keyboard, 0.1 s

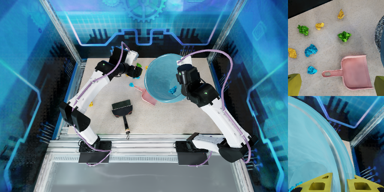R 222 562 476, 24 36 90, 90 -44 -6, 8. L -63 652 562, 44 68 59, 84 -7 -54, 74. Camera 967, 0 87 50, 100 1 0

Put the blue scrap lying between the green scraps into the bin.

R> x8 L> a1 f8 w6 k1 q2
